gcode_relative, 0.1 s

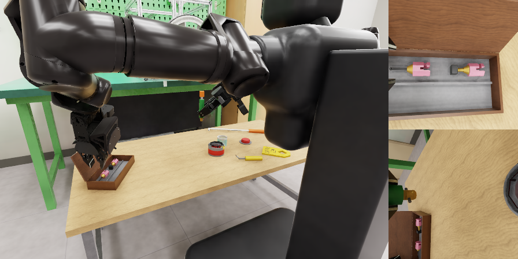R 436 67 -109, 32 69 -65, -91 42 0, 22. L 371 522 -227, 38 -2 -92, -47 -86 -18, 31. Camera -348 493 120, 85 -42 -33, -44 -90 0

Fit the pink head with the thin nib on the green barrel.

T1 G91 G1 X0.0 Y0.0 Z0.0 A0.0 B0.0 C0.0 S8.6
T2 G91 G1 X10.4 Y-7.4 Z-13.2 A-0.2 B0.5 C0.4 S30.4
